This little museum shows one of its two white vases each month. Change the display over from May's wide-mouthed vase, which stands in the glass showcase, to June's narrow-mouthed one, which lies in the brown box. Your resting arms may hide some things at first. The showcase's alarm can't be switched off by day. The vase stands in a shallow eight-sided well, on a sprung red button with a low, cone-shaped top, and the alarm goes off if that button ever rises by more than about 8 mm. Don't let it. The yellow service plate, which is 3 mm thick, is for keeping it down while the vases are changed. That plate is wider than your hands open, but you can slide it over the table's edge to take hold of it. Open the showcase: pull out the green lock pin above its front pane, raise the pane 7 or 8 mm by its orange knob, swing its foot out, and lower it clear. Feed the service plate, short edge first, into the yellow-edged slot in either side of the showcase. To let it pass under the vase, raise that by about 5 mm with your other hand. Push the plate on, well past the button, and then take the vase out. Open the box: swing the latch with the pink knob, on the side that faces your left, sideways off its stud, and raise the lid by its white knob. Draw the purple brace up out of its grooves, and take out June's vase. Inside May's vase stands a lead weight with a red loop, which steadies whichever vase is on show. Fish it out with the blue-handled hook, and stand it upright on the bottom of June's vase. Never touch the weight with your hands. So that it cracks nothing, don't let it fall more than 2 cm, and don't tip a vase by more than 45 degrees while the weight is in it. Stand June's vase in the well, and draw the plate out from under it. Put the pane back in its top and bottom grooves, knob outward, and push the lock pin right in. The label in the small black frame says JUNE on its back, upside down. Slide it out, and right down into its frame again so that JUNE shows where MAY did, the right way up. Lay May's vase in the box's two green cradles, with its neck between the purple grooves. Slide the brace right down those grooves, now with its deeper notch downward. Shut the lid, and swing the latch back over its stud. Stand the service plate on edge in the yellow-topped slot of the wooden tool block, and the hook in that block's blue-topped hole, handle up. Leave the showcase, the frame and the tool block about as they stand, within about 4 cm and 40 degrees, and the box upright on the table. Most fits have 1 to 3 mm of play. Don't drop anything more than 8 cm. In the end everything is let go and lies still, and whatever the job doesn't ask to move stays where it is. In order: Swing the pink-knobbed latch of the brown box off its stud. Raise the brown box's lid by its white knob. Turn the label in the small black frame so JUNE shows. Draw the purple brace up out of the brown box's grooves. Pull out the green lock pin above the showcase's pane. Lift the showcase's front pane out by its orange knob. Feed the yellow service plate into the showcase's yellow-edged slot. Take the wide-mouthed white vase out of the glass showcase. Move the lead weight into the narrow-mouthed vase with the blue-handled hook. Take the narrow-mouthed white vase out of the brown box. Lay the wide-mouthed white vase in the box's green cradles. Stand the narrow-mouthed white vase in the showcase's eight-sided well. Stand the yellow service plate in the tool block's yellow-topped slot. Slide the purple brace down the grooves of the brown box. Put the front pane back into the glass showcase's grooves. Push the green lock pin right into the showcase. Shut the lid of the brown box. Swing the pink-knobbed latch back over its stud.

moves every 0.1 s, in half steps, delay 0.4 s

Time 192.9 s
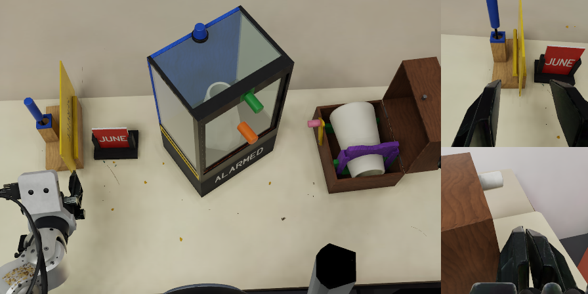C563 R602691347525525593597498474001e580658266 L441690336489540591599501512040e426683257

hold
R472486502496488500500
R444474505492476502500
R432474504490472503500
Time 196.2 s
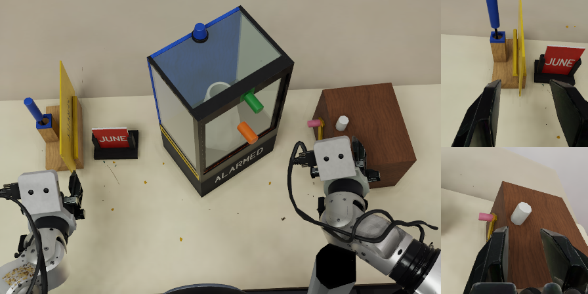C563 R554691346520533592589454497027e577662278 L441690336489540591599501512040e426683257

R474516495492482457500e485516523
R474518495493484455500
R478518499495484456500
R480514501495484456500
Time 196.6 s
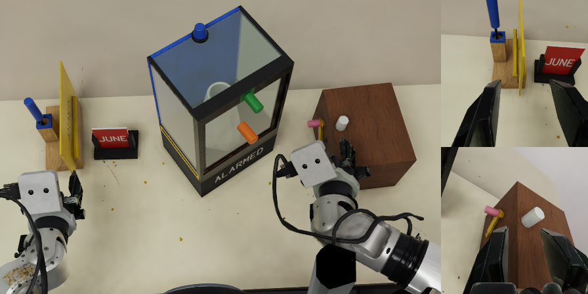C563 R551691345517532593575434509027e575662282 L441690336489540591599501512040e426683257

R484520503495484456500
R486524505493484455500
R489528511493486455500
R491528516493484455500
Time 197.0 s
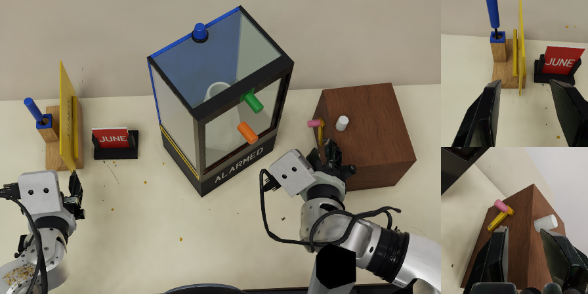C563 R548693345517532593555418519027e572664286 L441690336489540591599501512040e426683257

R497532524495484456500
R500532528496482458500
R497524522500486472500
R497518520501488480500
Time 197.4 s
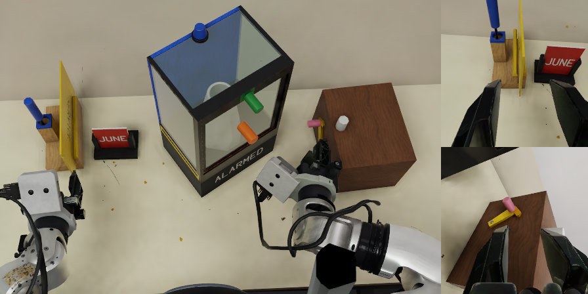C563 R547695347517533593530409527027e568664291 L441690336489540591599501512040e426683257

R497514518501488486500
R497508520503488486500
R497506518503490488500
R497504518503490490500
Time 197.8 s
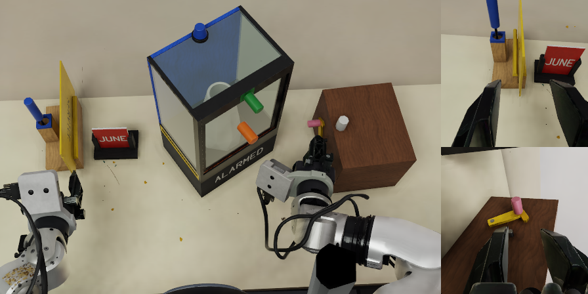C563 R549699351517532593508405531027e566663294 L441690336489540591599501512040e426683257

R493504518502490492500
R493504516502490492500
R493504514502492492500
R489500509502492494500
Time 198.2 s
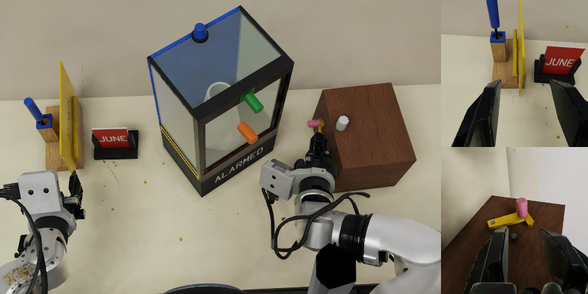C563 R550701355515531594500405531027e565662295 L441690336489540591599501512040e426683257

R490498505502494498500
R488496503
R490494503
R490494503
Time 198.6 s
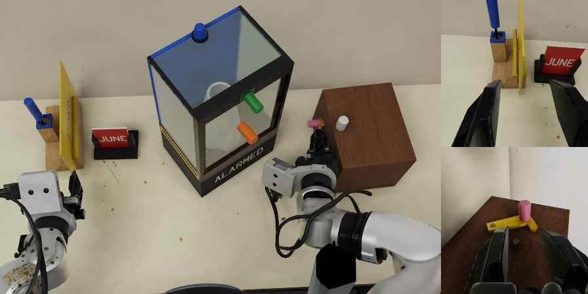C563 R551702357514530594495405531027e564662295 L441690336489540591599501512040e426683257

R490494501
R492496502
R494498502
R496498500
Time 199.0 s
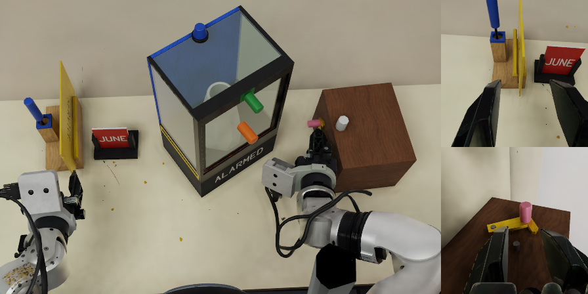C563 R550702357513530594495405531027e564662295 L441690336489540591599501512040e426683257

hold
hold
hold
hold
